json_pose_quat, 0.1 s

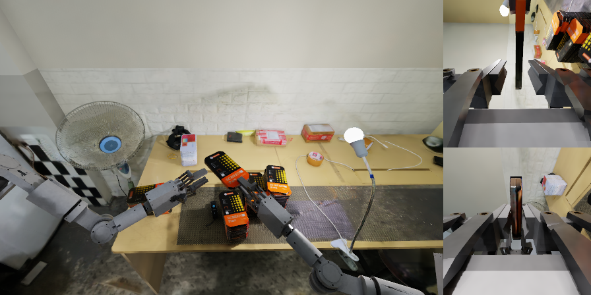R 542 -74 368, 82 57 0, 0 0 -100, 15. L 571 67 373, 61 -79 0, -1 0 -100, 33. Base. Camera 103 0 920, 76 0 -65, 0 -100 0
{"right": {"position": [0.542, -0.074, 0.368], "rotation": [0.626, -0.626, 0.329, -0.328], "gripper": 0.015}, "left": {"position": [0.571, 0.067, 0.373], "rotation": [0.225, -0.231, 0.670, -0.669], "gripper": 0.033}, "base": [0.000, 0.000, 0.000]}

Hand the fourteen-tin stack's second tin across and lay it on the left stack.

{"right": {"position": [0.540, -0.071, 0.370], "rotation": [0.628, -0.627, 0.328, -0.324], "gripper": 0.000}, "left": {"position": [0.572, 0.064, 0.376], "rotation": [0.221, -0.227, 0.671, -0.671], "gripper": 0.034}}
